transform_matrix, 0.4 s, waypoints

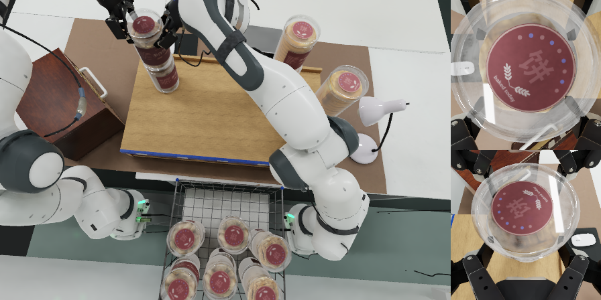R 527 233 387, -2 70 -71, 100 1 -1, 87. L 526 306 394, 0 -17 -99, -100 -2 0, 86. Camera 2 -1 970, 27 -2 -96, 8 -100 4
right matrix: -0.003 1.000 -0.015 0.527 0.710 0.013 0.704 0.233 0.704 -0.009 -0.710 0.387; gripper: 0.087
left matrix: 0.025 -1.000 0.000 0.526 -0.986 -0.024 -0.167 0.306 0.167 0.004 -0.986 0.394; gripper: 0.086

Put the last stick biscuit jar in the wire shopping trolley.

right matrix: 0.023 1.000 -0.017 0.441 0.709 -0.005 0.705 0.230 0.705 -0.028 -0.709 0.396; gripper: 0.077
left matrix: 0.012 -1.000 -0.024 0.440 -0.978 -0.007 -0.210 0.289 0.210 0.026 -0.977 0.402; gripper: 0.076
